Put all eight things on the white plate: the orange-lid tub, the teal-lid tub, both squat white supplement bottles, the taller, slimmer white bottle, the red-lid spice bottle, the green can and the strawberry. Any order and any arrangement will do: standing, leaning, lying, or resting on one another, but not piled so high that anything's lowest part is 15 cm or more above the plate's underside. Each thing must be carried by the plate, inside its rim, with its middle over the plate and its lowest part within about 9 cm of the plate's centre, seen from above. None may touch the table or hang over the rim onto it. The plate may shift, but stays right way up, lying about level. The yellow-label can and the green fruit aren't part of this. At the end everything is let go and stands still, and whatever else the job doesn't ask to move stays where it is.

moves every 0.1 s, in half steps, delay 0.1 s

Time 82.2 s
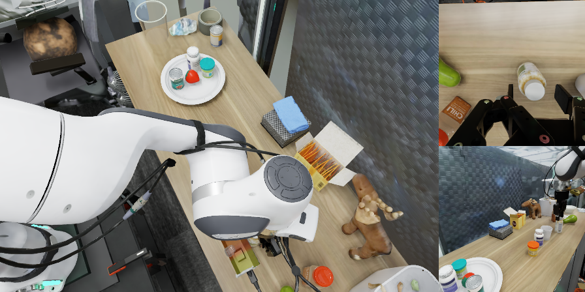C565 R519685281498600497458502591061e417560274

R495502498507500495500
R497502497507500495500
R497502497507500495500
R497502497507500495500
R497502497507500495500
R497502497507500495500
R495502498507498495500
R495502498505498496500
R493500498
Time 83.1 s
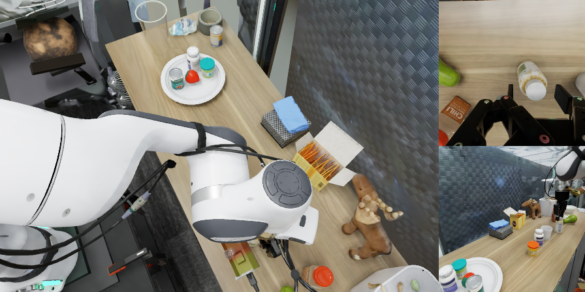C565 R519686280499600499458500591061e417560274

R494496502
R494494502
R494494502
R494494502
R494494502
R493494503
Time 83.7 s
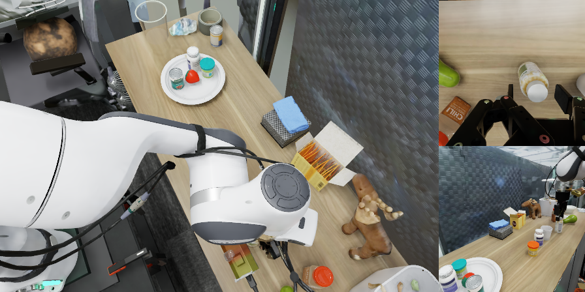C565 R519686280499600500457500590061e416560274

R494496502
R494496502
hold
hold
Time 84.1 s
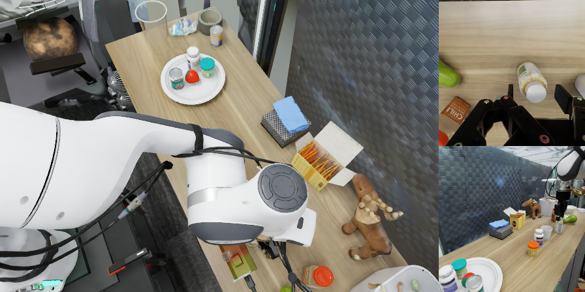C565 R519685280500600500457500590061e416560274

hold
hold
R501500502500500500460
R501500502500500500460
R501500502500500500460
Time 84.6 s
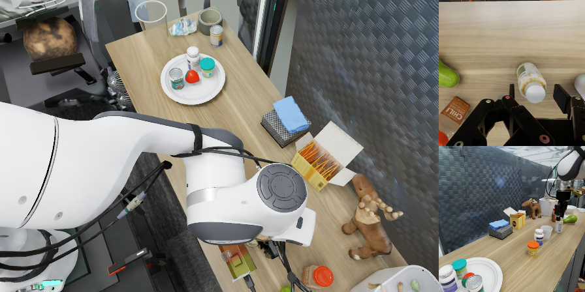C565 R518685280500600500457500590049e415559274

R500500500500500500460
R500500500500500500460
R500500500500500500469
R500500500500500500471
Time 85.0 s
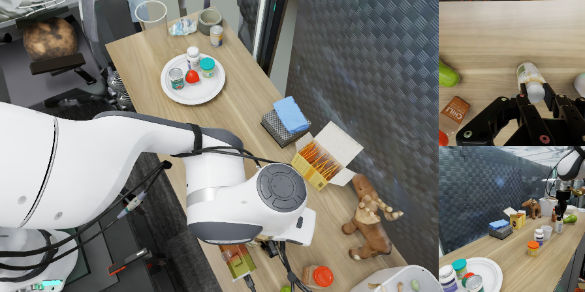C565 R518685280500600500457500590029e415559274

R500500500500500500472
R500500500500500500472
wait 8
R500486500
R500472500
R494434513
R489400526
R470372565
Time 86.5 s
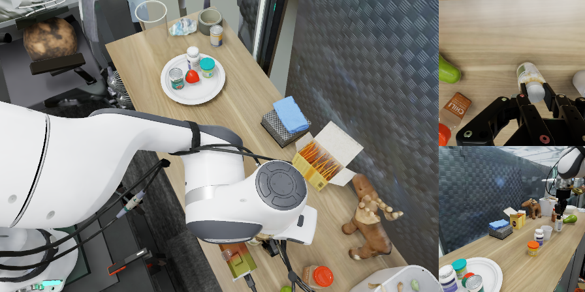C565 R518678282502600501456500590029e410557274

R457358598
R442376634
R433400653497506503490
R429440660498506505490
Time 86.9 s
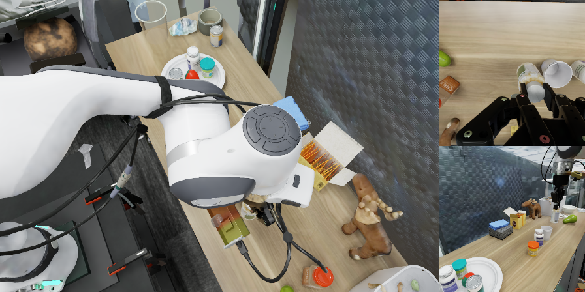C565 R512661299502600502455499589029e401555275

R428472659496506506490
R429494654496508506490
R431502653496508506490
R431502653496508506490
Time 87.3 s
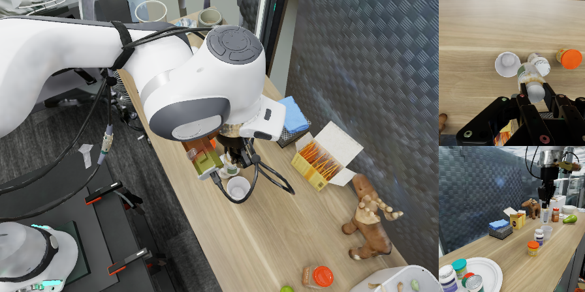C565 R501658328502600502454499589029e396554278

R435500654495508504490
R438500657495508504490
R444500661495508504490
R451500662495508504490
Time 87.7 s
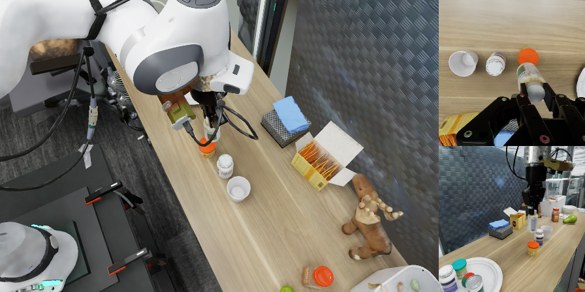C565 R490658349502600502455499589029e396554282

R454500664495508504490
R456502663493506505490
R458502662493506503490
R460504663490506502490
